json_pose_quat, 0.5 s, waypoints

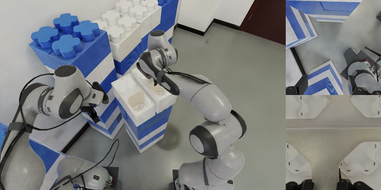R 528 -49 972, -4 0 -100, 80 60 -4, 28. L 249 265 1028, 0 0 -100, -78 -62 0, 70. Camera -87 -13 1752, 55 3 -83, 4 -100 -1
{"right": {"position": [0.528, -0.049, 0.972], "rotation": [0.018, -0.447, -0.894, 0.011], "gripper": 0.028}, "left": {"position": [0.249, 0.265, 1.028], "rotation": [0.000, -0.900, 0.435, 0.001], "gripper": 0.070}}

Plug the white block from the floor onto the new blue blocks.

{"right": {"position": [0.543, -0.050, 0.980], "rotation": [-0.001, -0.457, -0.890, -0.002], "gripper": 0.000}, "left": {"position": [0.249, 0.265, 1.027]}}
